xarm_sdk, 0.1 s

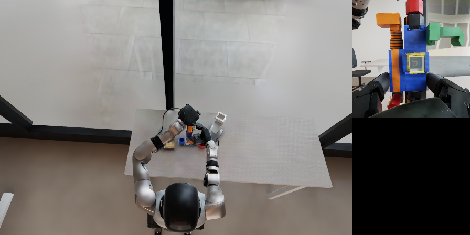R 401 -36 188, 4 97 26, 100 -4 -3, 52, tips -14 48 130, -15 109 127, -47 42 59. L 423 -29 316, 48 -1 -88, 49 -83 28, 0, tips 3 81 120, 4 86 125, 45 42 56. Camera -99 14 1254, 48 3 -88, 6 -100 1
right.set_servo_cartesian([401.3, -36.1, 188.4, -6.3, -75.1, -85.9])
right.set_gripper_position(467)
right.move_thumb(-14.3, 48.4, 130.2)
right.move_index(-14.8, 109.4, 127.3)
right.move_middle(-47.4, 41.9, 59.1)
left.set_servo_cartesian([422.8, -28.5, 316.3, 162.6, -22.8, 37.6])
left.set_gripper_position(0)
left.move_thumb(2.7, 80.9, 119.7)
left.move_index(4.1, 86.5, 125.1)
left.move_middle(45.1, 41.8, 55.6)

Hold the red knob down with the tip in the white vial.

right.set_servo_cartesian([401.3, -36.1, 188.0, -6.4, -75.2, -85.8])
right.set_gripper_position(322)
right.move_thumb(-14.3, 48.6, 130.1)
right.move_index(-14.9, 109.7, 127.3)
left.set_servo_cartesian([421.5, -29.5, 308.9, 162.8, -23.0, 37.3])
left.move_thumb(2.7, 81.1, 119.6)
left.move_index(4.2, 86.7, 125.2)
left.move_middle(45.1, 41.8, 55.5)
